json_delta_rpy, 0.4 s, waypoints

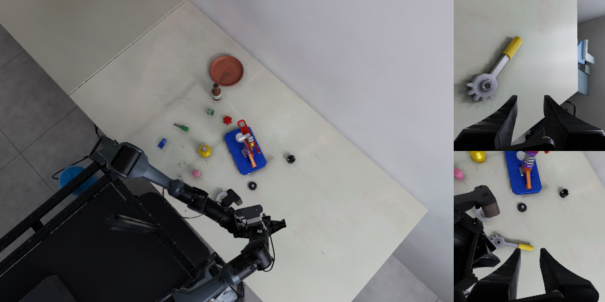R 237 -265 222, 41 29 -87, 83 -52 22, 25. L 180 -241 98, 23 -70 -67, -7 -70 71, 35. Camera 105 -255 1337, 18 20 -96, 73 -68 0

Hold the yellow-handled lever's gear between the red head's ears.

{"right": {"position": {"x": -0.1, "y": -0.1, "z": 0.2}}, "left": {"position": {"x": -2.4, "y": -5.5, "z": -26.1}, "rotation": {"roll": 16.8, "pitch": -9.6, "yaw": -17.0}, "grip": 0.36}}
